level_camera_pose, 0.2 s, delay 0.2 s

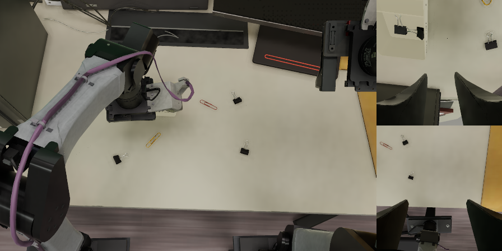R 277 500 275, 0 86 50, 100 -1 1, 87. L -141 725 310, -2 100 9, 9 9 -99, 39. Camera 818, 2 93 36, 100 -3 0
R569625319500586550600499501087 L465681328498600509509509401039

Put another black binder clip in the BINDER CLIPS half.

L462691305499600500541500409050
